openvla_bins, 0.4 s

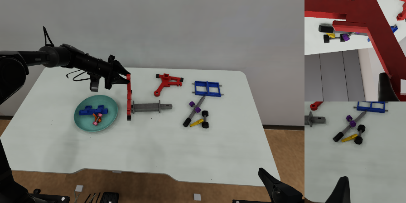R 280 147 328, -4 -27 96, 100 -7 3, 99. L -103 -94 639, 80 26 54, -2 -89 46, 32. Camera 658, 0 -58 -82

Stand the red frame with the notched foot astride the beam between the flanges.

128 128 128 128 128 128 253 132 134 129 130 130 131 0
